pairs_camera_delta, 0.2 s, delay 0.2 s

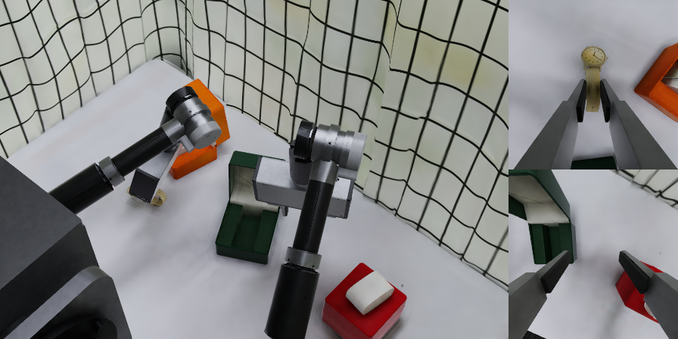R 86 79 1151, 7 41 91, 97 19 -16, 56. L -205 36 1289, -31 50 81, 35 -73 59, 14. Camera 1092, 0 -63 -78

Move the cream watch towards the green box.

R: position x=+0 y=+0 z=+0 grip=-1 | L: position x=+13 y=+32 z=-24 rotation rx=+0.6 ry=+19.9 rz=+24.6 grip=-14
